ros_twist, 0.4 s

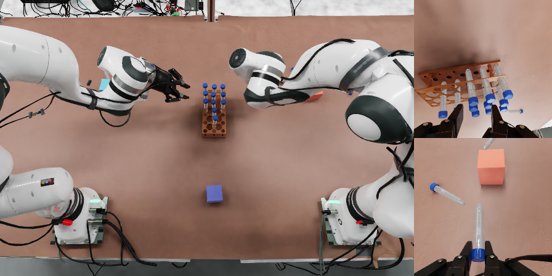R 495 -260 78, 15 -54 -83, -98 -20 -4, 20. L 438 113 157, 8 -68 -73, 98 -8 18, 41. Camera -91 18 1045, 35 1 -94, 0 -100 -1

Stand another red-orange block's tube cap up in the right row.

right_twist: {linear: {x: -0.022, y: 0.046, z: 0.054}, angular: {x: 0.26, y: 0.01, z: -0.02}}
right_gripper: {position: 0.000}
left_twist: {linear: {x: 0.017, y: 0.117, z: -0.001}, angular: {x: 0.19, y: -0.16, z: -0.10}}
left_gripper: {position: 0.042}
